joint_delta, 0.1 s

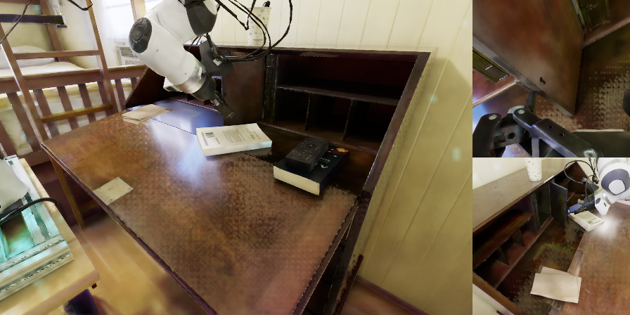R joints -2 17 -12 -131 139 155 61, 601 -130 79, 78 6 -62, -25 -88 -41, 84. Camera 71 -657 292, 65 59 -48, 67 -74 -1

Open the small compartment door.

R463494481494457459521499
